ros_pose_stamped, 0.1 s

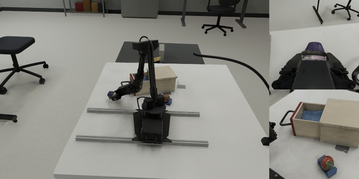R 169 217 42, 28 82 -50, 96 -26 11, 49. Camera -868 -6 725, 85 9 -52, 11 -99 0
pose: {position: {x: 0.1692, y: 0.2170, z: 0.0420}, orientation: {x: -0.672, y: -0.546, z: -0.425, w: 0.265}}
gripper: {position: 0.0486}

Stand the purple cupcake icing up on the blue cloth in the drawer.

pose: {position: {x: 0.1727, y: 0.2337, z: 0.0546}, orientation: {x: -0.621, y: -0.617, z: -0.415, w: 0.246}}
gripper: {position: 0.0421}
